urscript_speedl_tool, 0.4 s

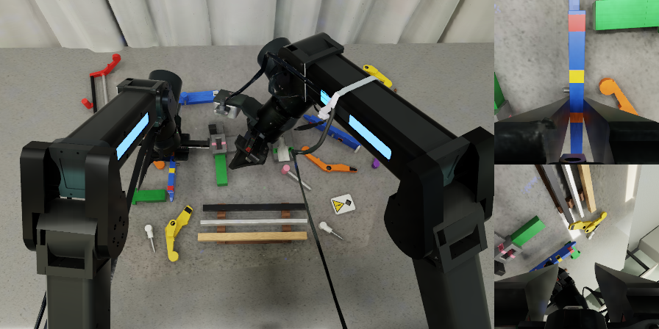R -16 588 252, -58 75 -31, -25 -52 -82, 44. L -164 713 302, -3 100 0, -100 -3 1, 12. Camera 761, 0 93 38, 100 0 0

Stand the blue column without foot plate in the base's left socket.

speedl(in_tool([0.011, 0.007, 0.034, 0.00, 0.00, 0.00]), a=5) # right
rq_move(122) # right
speedl(in_tool([0.031, 0.055, -0.072, -0.18, -0.23, 0.42]), a=5) # left
rq_move(255) # left
